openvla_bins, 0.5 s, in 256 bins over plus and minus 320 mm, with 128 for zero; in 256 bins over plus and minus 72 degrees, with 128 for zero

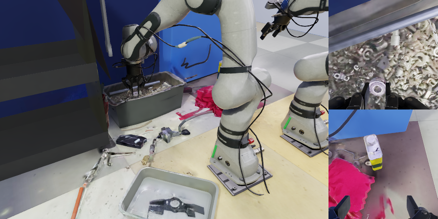R 563 -391 1229, -19 50 84, 89 -27 36, 89. L -158 -95 1237, 0 84 54, 98 -9 15, 29. Camera 724, 0 -84 -54

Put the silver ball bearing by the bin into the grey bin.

128 128 128 128 128 128 255 126 137 135 128 128 128 0
